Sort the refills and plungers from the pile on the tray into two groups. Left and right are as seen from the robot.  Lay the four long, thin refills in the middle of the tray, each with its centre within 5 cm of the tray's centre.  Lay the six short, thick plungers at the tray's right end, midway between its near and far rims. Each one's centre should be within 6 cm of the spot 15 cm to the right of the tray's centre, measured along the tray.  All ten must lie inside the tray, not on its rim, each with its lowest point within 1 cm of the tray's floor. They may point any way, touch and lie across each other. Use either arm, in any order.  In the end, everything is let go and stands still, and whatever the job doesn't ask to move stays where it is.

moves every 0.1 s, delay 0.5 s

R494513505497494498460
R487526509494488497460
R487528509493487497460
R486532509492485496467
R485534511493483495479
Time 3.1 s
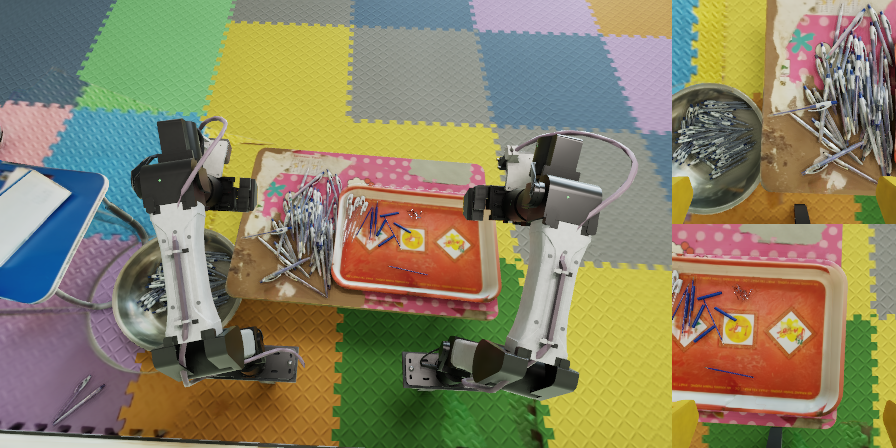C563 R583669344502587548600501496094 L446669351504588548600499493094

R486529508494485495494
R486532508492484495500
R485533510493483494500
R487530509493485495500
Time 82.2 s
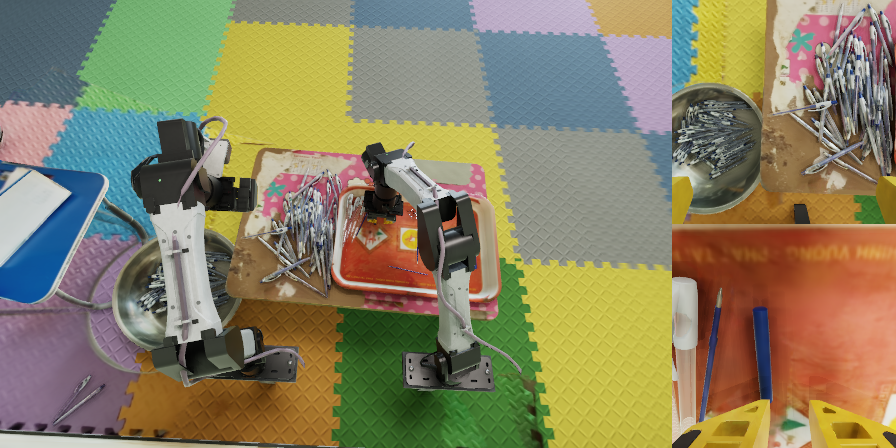C563 R533741375501600497599499489018 L446669351504588548600499494094

hold
R499506501499500500500
R498512502499501500500
R498518503
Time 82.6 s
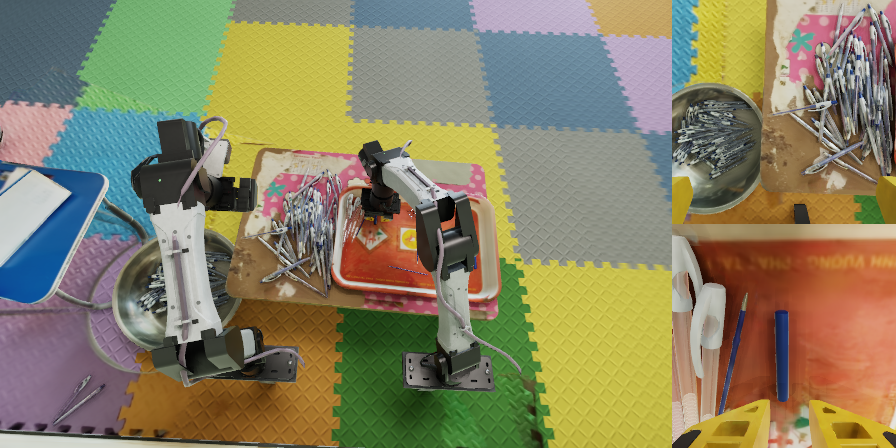C563 R532740376500600499599500488018 L446669351504588548600499494094

R499521501498501499500
R500520498496500498500
R501518495495500498500
R501513496496500498482
R502513495497500498482
R502513494496500498495
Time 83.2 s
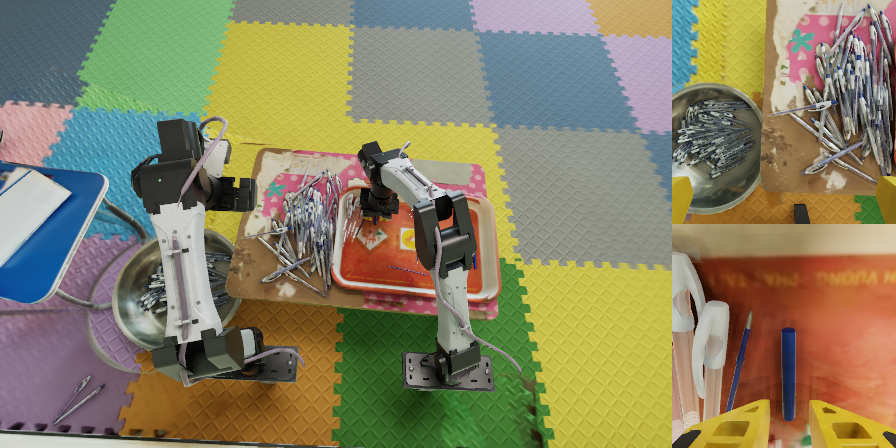C563 R531743377500600500599500487018 L446669351504588548600499494094

R503513493496500498495
R502513493496500499495
R503494490498500499495
R505475488499500499495
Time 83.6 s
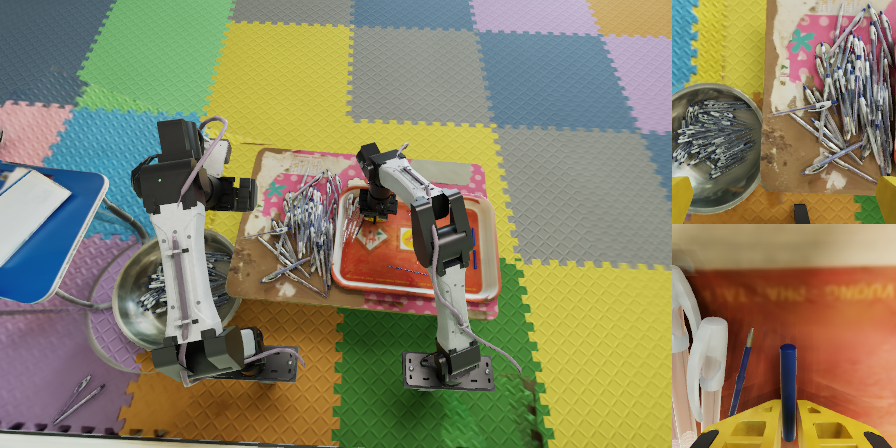C563 R531744378500600499599500487006 L446669351504588548600499494094

R516467479
R526458475
R522463483504500501495
R516473491503499501495
R511487495
R510493494
R510493495
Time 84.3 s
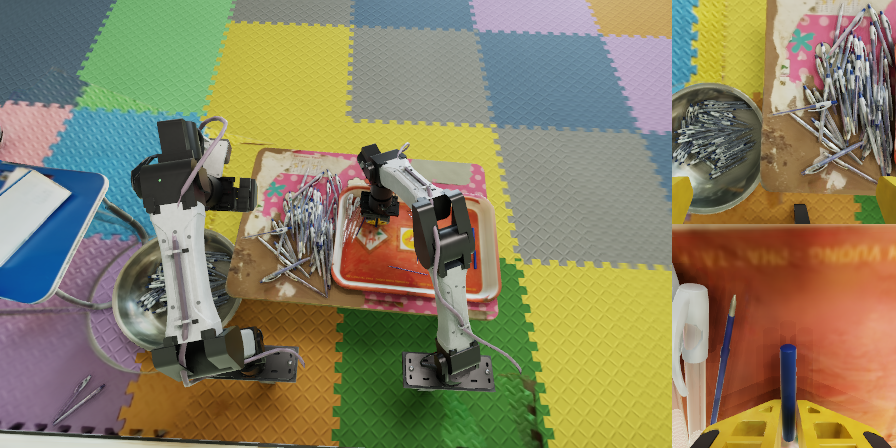C563 R533740372501600495599498487006 L446669351504588548600499494094

R510493495
R508491497
R504491499
R501494500
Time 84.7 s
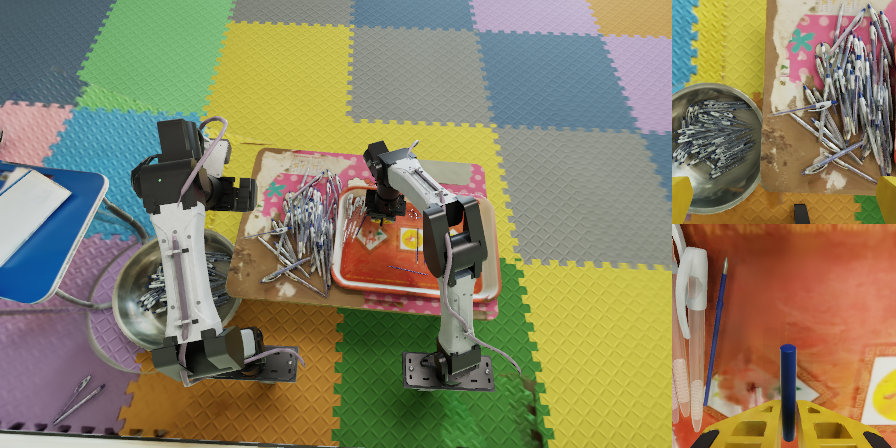C563 R535735372500600498599500488006 L446669351504588548600499494094

R501498500
hold
hold
hold
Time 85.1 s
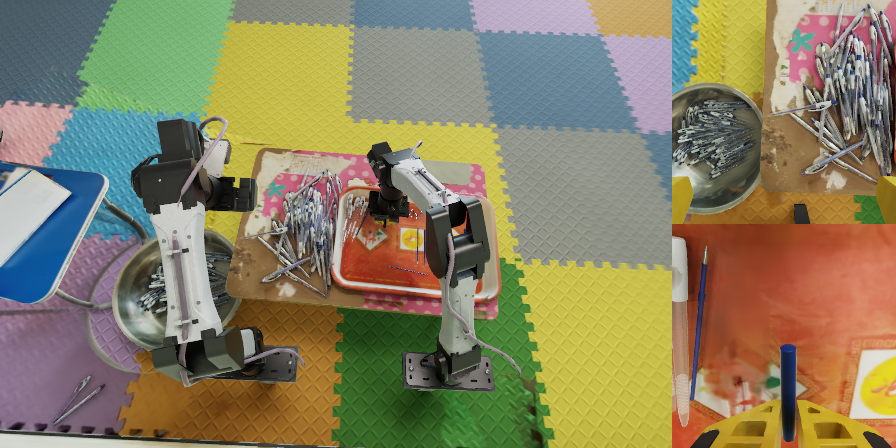C563 R537734370500600498599500488006 L446669351504588548600499494094

hold
R515501497
R529501495
R540499495
R530496500503499501495
R528496500503498501495
R531498499502497501495
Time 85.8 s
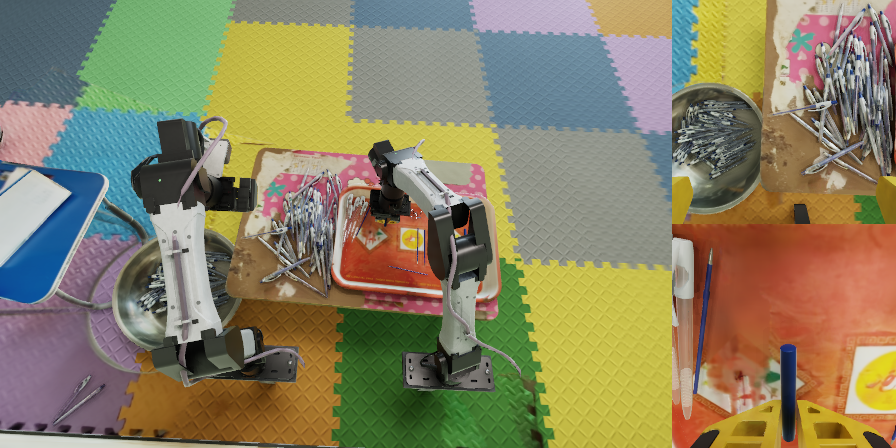C563 R538734369500600497599499488006 L446669351504588548600499494094

R538499498502497501495
R529499499502497500495
R528498499502496500495
R531499499502496500495
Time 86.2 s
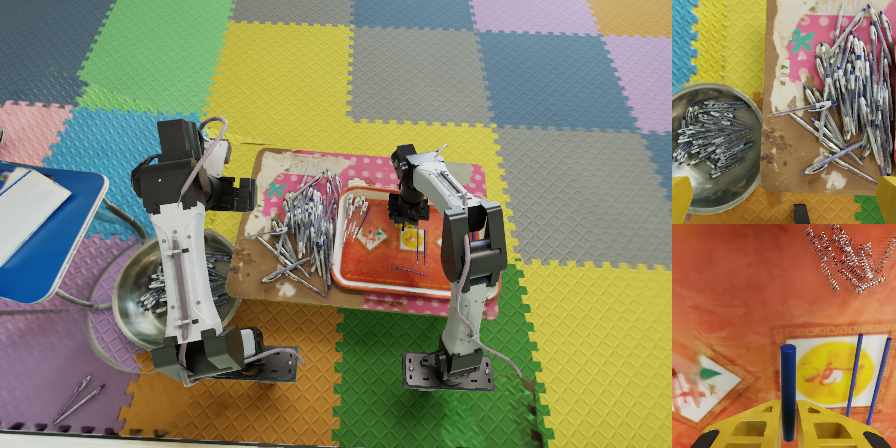C563 R550734367500600497599499486006 L446669351504588548600499494094

R539499498502497500495
R530499499502497500495
R528503500502496500495
R529507499502496500495
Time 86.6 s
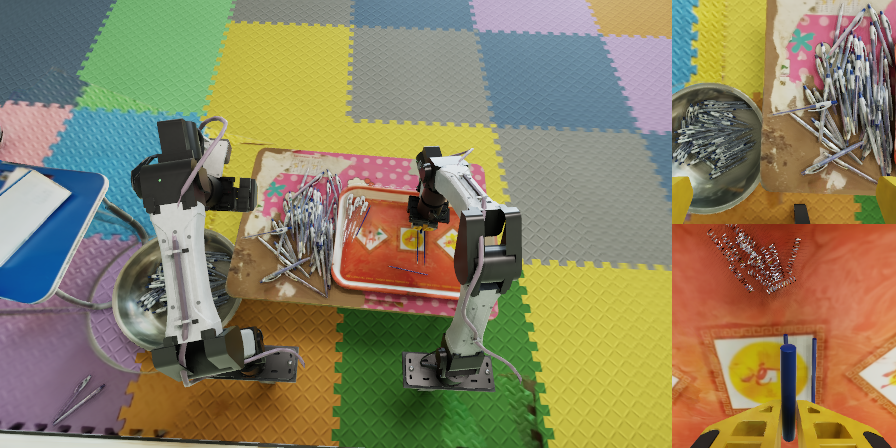C563 R562734365500600497599500486006 L446669351504588548600499494094

R532510498501497500495
R529509498501497500495
R517506501501497500495
R510510501501497500495
